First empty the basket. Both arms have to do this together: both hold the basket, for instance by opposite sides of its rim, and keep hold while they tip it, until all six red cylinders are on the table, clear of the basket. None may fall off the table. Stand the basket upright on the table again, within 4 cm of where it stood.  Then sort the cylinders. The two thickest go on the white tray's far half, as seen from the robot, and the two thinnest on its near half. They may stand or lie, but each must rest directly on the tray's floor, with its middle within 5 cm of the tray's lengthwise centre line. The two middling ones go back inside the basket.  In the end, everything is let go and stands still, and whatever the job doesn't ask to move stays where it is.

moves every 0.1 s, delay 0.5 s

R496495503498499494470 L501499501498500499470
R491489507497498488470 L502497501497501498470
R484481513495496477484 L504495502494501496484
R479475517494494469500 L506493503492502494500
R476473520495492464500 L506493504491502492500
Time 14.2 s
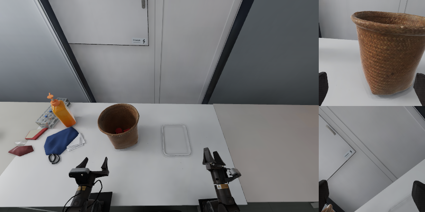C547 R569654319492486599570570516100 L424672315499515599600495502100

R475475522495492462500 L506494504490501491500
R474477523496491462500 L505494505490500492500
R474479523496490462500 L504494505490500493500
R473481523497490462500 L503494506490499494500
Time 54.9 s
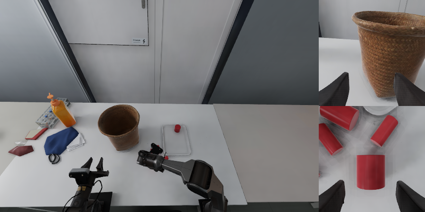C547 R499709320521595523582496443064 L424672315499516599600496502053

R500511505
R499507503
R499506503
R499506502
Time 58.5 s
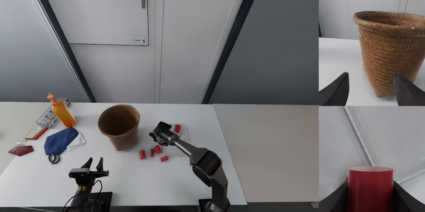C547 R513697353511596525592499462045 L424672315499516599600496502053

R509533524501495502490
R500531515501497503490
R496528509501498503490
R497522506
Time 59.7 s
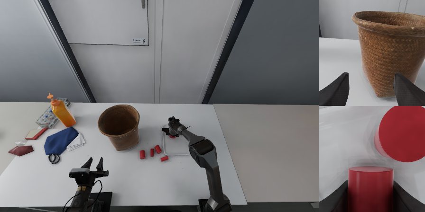C547 R532721379509596526598497478045 L424672315499516599600496502053

hold
hold
hold
hold
R500499500500500500514
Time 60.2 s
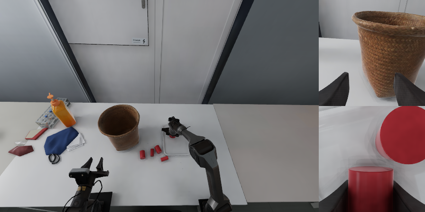C547 R532721379508596527598497478045 L424672315499516599600496502053

R500499500500500500512
R500499500500500500509
hold
hold
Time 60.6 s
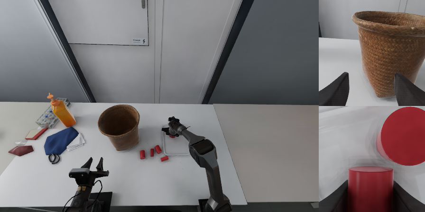C547 R532721379508596527598498479045 L424672315499516599600496502053

hold
R500487498
R499474496
R498462491502500500500
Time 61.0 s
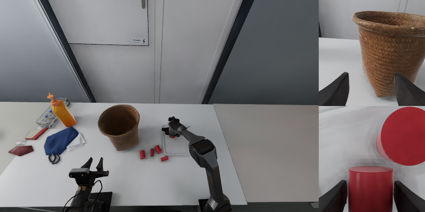C547 R532721379508596527598498478056 L424672315499516599600496502053

R495454488503499500500
R486459475502495501500
R479467463501491500500
R472481447499487500500
R469491437499485501500
R470500432499483501500
R472504432500482502500
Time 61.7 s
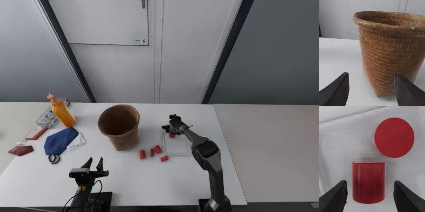C547 R532710378507595529597500478056 L424672315499516599600496502053

R478507434500483503500
R482509436500484503500
R488509446500486503500
R492508455500488502500
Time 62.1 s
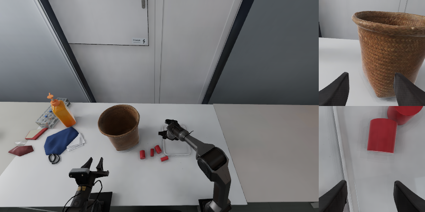C547 R524704360503596529600500491056 L424672315499516599600496502053

R495503474501493502500
R496500488501496502500
R497498497
R497497499
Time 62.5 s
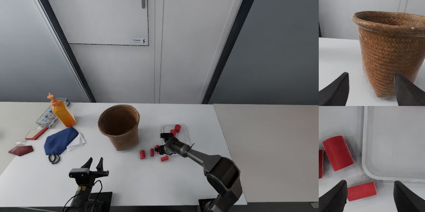C547 R518707338496596527599501510056 L424672315499516599600496502053

R497497499
R498498499
R498498499
hold
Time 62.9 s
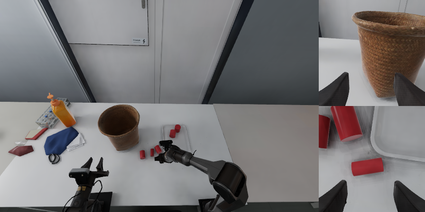C547 R517709329492596526598503518056 L424672315499516599600496502053

hold
hold
hold
hold
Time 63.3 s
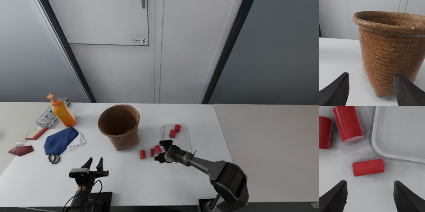C547 R517709329492596527598504518056 L424672315499516599600496502053

R498513504500500500515
R495526507500500499515
R495535510500500499507
R497538510
R499532509
R500526508
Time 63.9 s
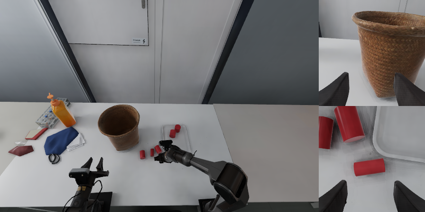C547 R517708329491596527598504518060 L424672315499516599600496502053

R502517506
R503510504
R504506503
R504505503
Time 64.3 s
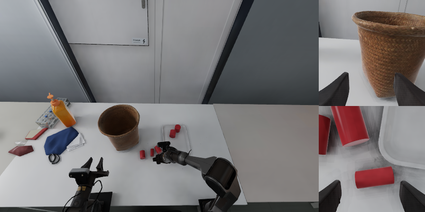C547 R514718331490596527598504519070 L424672315499516599600496502053

R504505502
R505505502
R504504502
R502502502
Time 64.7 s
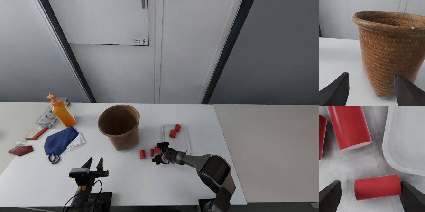C547 R513722332490596528598505519070 L424672315499516599600496502053

hold
hold
hold
R500500500500500500460
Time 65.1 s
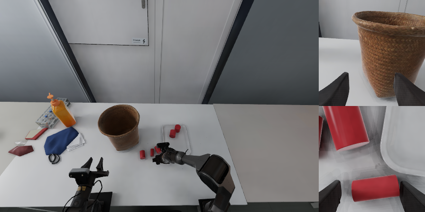C547 R514723333491596527598504519070 L424672315499516599600496502053

R500500500500500500460
R500500500500500500460
R500500500500500500460
R500500500500500500460
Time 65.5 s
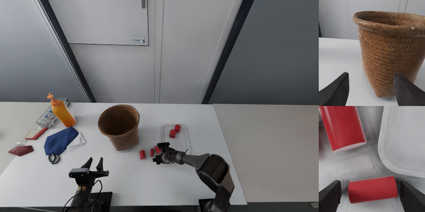C547 R515723333492596527598503519070 L424672315499516599600496502053

R500500500500500500460
hold
hold
hold
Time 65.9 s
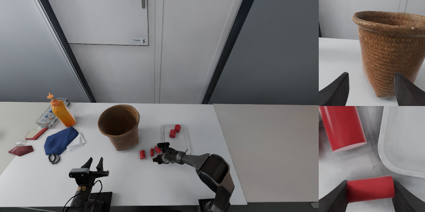C547 R515723333492596527598503519051 L424672315499516599600496502053

hold
R500486498
R501472496
R504454495499500501490
R505442495
R513444504499498502490
R522450513498497502490
R534462529499495500490
R541470539500494500490
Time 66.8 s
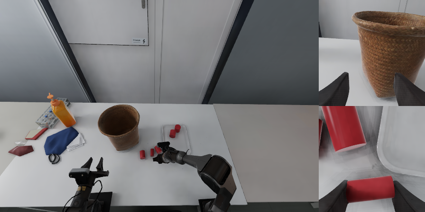C547 R515719333492596528598503519051 L424672315499516599600496502053

R547485545501494499490
R549497548502493499490
R542515543501494499490
R535528538500495500490
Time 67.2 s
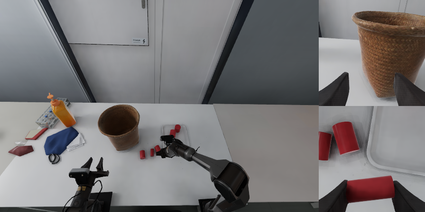C547 R520703336490596527598504520051 L424672315499516599600496502053

R519536528500496502490
R508540520500497502490
R499537512500498502490
R496534507
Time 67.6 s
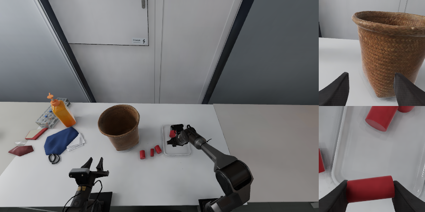C547 R537699352491596527597503525051 L424672315499516599600496502053

R496526503
R496520502
R496511501
R496505500
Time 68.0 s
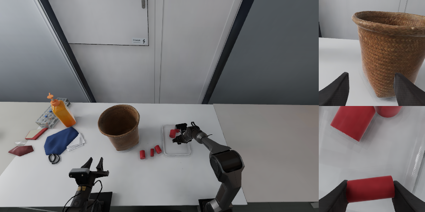C547 R545712361489596525596503529051 L424672315499516599600496502053

R497501499
R497500499
R497500498
R497500498
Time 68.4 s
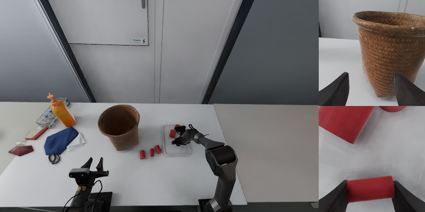C547 R544721362489596525596503529051 L424672315499516599600496502053

R497500499
R498500500
hold
hold
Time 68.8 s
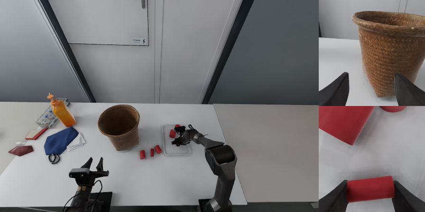C547 R544721362489596525596503529051 L424672315499516599600496502053

hold
hold
R499500500500500501514
R499500500500500501512
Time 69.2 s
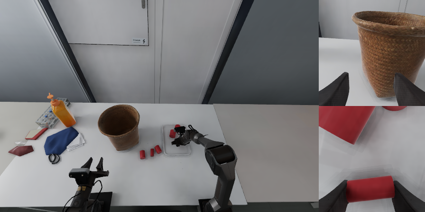C547 R544722362488596525596504529051 L424672315499516599600496502053

R500500500500500500509
hold
hold
hold
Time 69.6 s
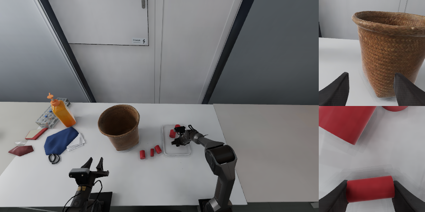C547 R544722362488596525596504529051 L424672315499516599600496502053

R501486497
R503472496
R500461493500497500500
R498454493500495499500
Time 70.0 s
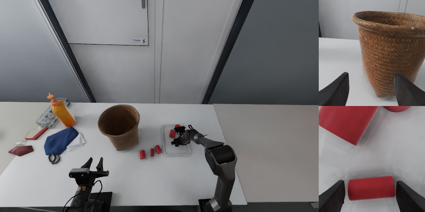C547 R543722362487596525595505529061 L424672315499516599600496502053

R486459493500486498500
R475465491500478497500
R464477489500470497500
R459485488500466497500
R456491488500464498500
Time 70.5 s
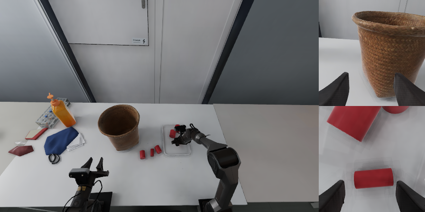C547 R543715360487596524595506530061 L424672315499516599600496502053

R454497488499465499500
R454502486499465499500
R455505484499465500500
R455506482500465500500
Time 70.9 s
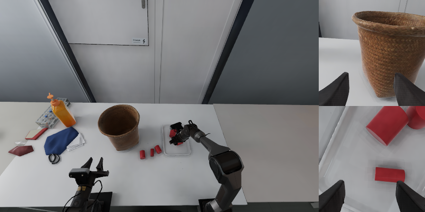C547 R535705358484596521586503552061 L424672315499516599600496502053

R454506481500465501500
R456507480500466501500
R457507479500466502500
R464506481500471502500
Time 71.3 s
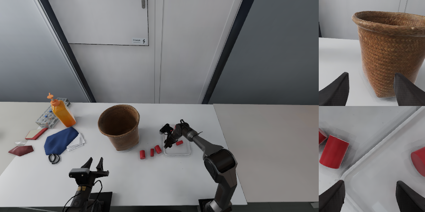C547 R520705354478597514558502581061 L424672315499516599600496502053

R470505483500476502500
R482501489500485501500
R491499494499493501500
R497498498
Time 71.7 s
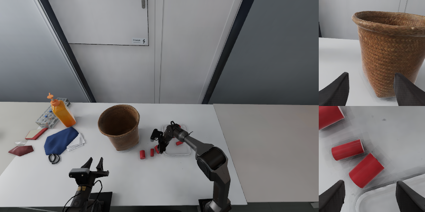C547 R506708349473596505523501597061 L424672315499516599600496502053

R498498498
R499498498
R499498499
R499498499
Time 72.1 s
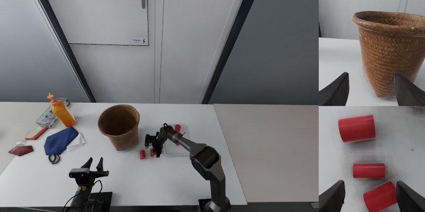C547 R497710344471596499498500600061 L424672315499516599600496502053

hold
hold
hold
hold
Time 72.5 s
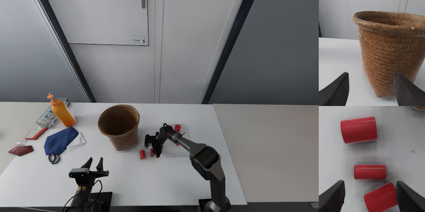C547 R497710344471596498497501600061 L424672315499516599600496502053

R500505501502496498509
R499511501503491495509
R498521500504487493505
R497528500505485491500
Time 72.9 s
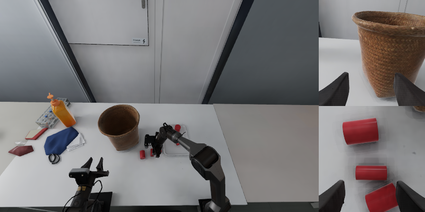C547 R496709343471596497497502600061 L424672315499516599600496502053

R496529500504489493500
R495527501503493496500
R495521503503497499500
R495516504503499500500
R496509503503499500500
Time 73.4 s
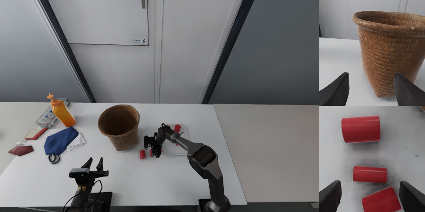C547 R496713343474597496489501599070 L424672315499516599600496502053

R498505502
R499503501
R499502501
R499502501
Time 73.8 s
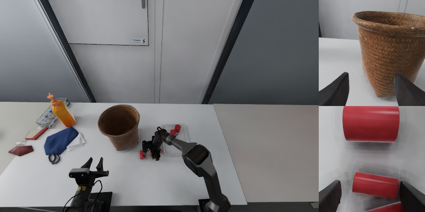C547 R495722342480598495481501598070 L424672315499516599600496502053

R499502501
hold
hold
R501502499
R501501499
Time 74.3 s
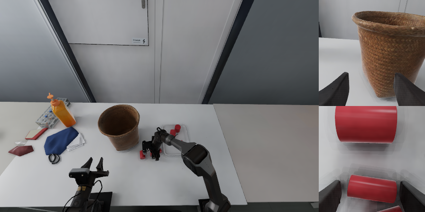C547 R495723343479598496481500598070 L424672315499516599600496502053

hold
hold
hold
R500500500500500500460
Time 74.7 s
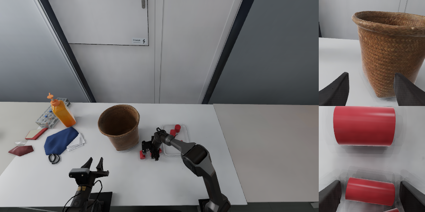C547 R494724343479598497481499598070 L424672315499516599600496502053

R500500500500500500460
R500500499500500500460
R500500500500500500460
R500500500500500500460
R500500500500500500460
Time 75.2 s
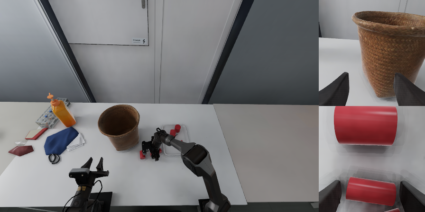C547 R494724343479598497481498598063 L424672315499516599600496502053

hold
hold
hold
hold
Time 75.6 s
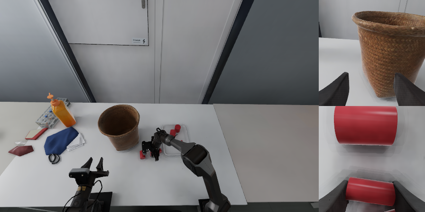C547 R494724343479598497481498598051 L424672315499516599600496502053

R502489500
R504478500
R506468499
R505459500
R508456502501506500490
R511455504501512499490
R517460505500522498490
R521464506499529497490
R523471507499534496490
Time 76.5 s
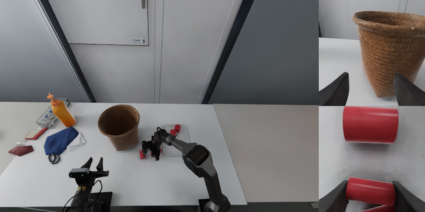C547 R495719342480598497479499598051 L424672315499516599600496502053

R523476507499536496490
R522481507499536497490
R522484507499536497490
R522486506500537497490
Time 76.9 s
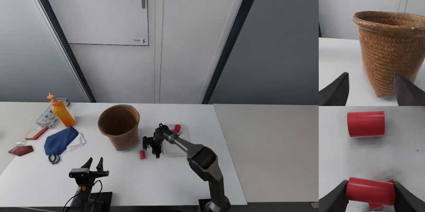C547 R498708343482598500493499600051 L424672315499516599600496502053

R523488506500537497490
R523490506501537497490
R523491506501536498490
R523492506502536498490
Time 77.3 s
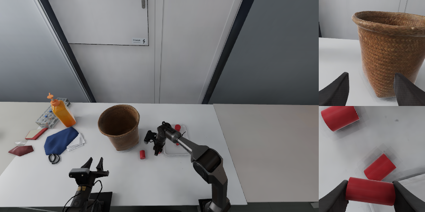C547 R504702345488599505531499595051 L424672315499516599600496502053

R523493506503537498490
R523494507503537498490
R523494507504537499490
R522495507505537499490
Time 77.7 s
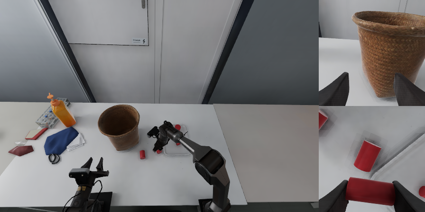C547 R510700346495599509566497575051 L424672315499516599600496502053

R522496507506536499490
R522497508506536500490
R522498509507536500490
R522501510508536501490
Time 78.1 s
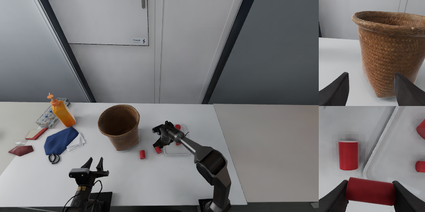C547 R515700348502599512590493544051 L424672315499516599600496502053

R521503510509536501490
R520509512510536501490
R519513513511535501490
R517527513509527500490
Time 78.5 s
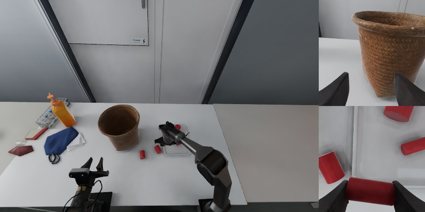C547 R521701349510598515599489505051 L424672315499516599600496502053

R514539511507520500490
R510540509504511500490
R507536507502505500490
R505526506
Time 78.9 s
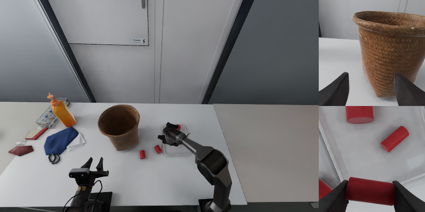C547 R527703352517597519593491466051 L424672315499516599600496502053

R505519506
R505511505
R504504504
R504501503
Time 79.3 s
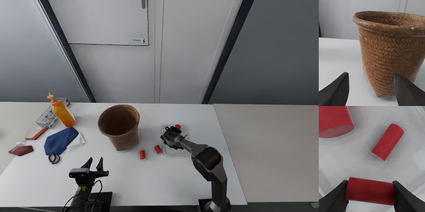C547 R531715354522595521584493446051 L424672315499516599600496502053

R504500502
R504500502
R504500502
R504500502
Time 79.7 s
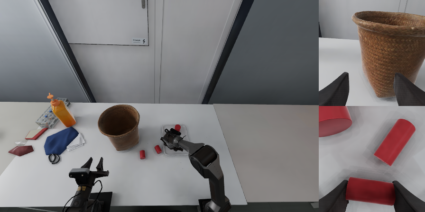C547 R531722355521595522584493447051 L424672315499516599600496502053

R503500502
R501500501
hold
hold
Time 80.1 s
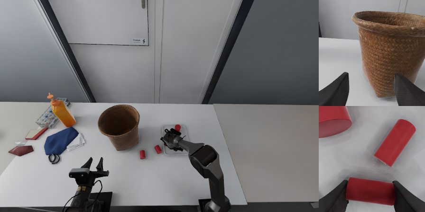C547 R531722355521595522584494446051 L424672315499516599600496502053

hold
R500499500500500500514 L500500500500500500506
R500499500500500500512 L500500500500500500506
R500499500500500500509
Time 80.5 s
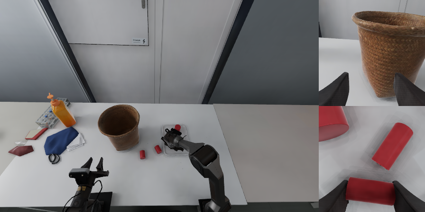C547 R532722355522595522584493446051 L424672315499516599600496502053

hold
hold
hold
R498489499 L505501502495502497500
R497479498 L510501505491505494500
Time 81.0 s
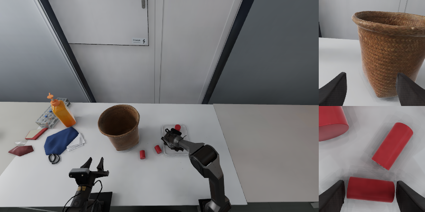C547 R532722355522595522584493446062 L424672315499516599600496502058

R496457494503499503500 L520503509482508490500
R495438490505498507500 L528506511476510487500
R499429485508496512500 L534510513471509487500
R504429479509494516500 L538513514469508488500
R511434475514493519500 L541516513468506491500
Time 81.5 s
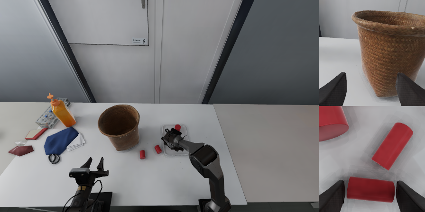C547 R532721355522595522584493446062 L425672315500518598600495501058

R515437475518492521500 L542518513468505493500
R515442476524493522500 L539520512470502498500
R516446477527493521500 L538521511472501501500
R517452477529495518500 L538523508475500502500
